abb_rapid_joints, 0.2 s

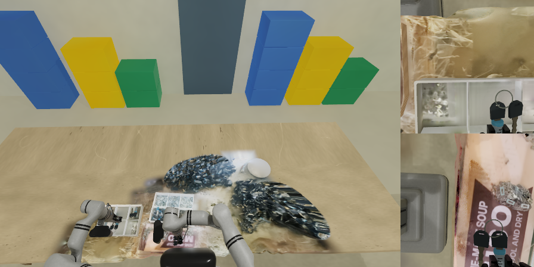R joints 102 112 -135 -61 -98 -90 171, 254 57 58, 1 -6 -100, 100 9 1, 12. L joints -24 -66 95 79 111 89 -6, 348 426 61, 15 -1 -99, 4 100 0, 12. Camera -42 -28 1208, 68 -3 -73, -3 -100 1
T_ROB_R: MoveAbsJ [102.1,112.2,-135.4,-61.1,-98.0,-89.6,171.3], vmax, fine, tool0;
T_ROB_R: g_MoveTo 12.5;
T_ROB_L: MoveAbsJ [-23.8,-66.1,95.5,78.6,111.2,89.3,-6.3], vmax, fine, tool0;
T_ROB_L: g_MoveTo 12.2;

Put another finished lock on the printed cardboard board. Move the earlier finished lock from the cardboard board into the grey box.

T_ROB_R: MoveAbsJ [101.5,114.0,-136.6,-59.2,-98.8,-88.3,170.1], vmax, fine, tool0;
T_ROB_R: g_MoveTo 0.0;
T_ROB_L: MoveAbsJ [-24.3,-67.9,97.2,76.9,112.9,88.0,-6.1], vmax, fine, tool0;
T_ROB_L: g_MoveTo 0.0;
